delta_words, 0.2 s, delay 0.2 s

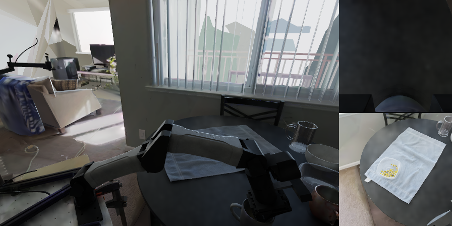R 277 520 367, 43 90 -5, -12 0 -99, 19. Camera 587, 0 40 92, 100 0 0

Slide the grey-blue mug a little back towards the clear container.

R left 3 up 81 away 25 tipright 7 open 15
